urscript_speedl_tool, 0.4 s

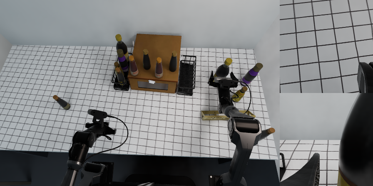R 379 912 541, 13 10 99, 99 1 -13, 99. L -245 850 248, 13 85 51, 97 0 -25, 0. Camera 1029, -9 90 43, 100 10 0

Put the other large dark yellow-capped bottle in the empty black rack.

speedl(in_tool([0.000, 0.000, 0.001, 0.00, 0.00, 0.00]), a=5) # right
rq_move(2) # right
speedl(in_tool([0.000, 0.000, 0.000, 0.00, 0.00, 0.00]), a=5) # left
rq_move(255) # left
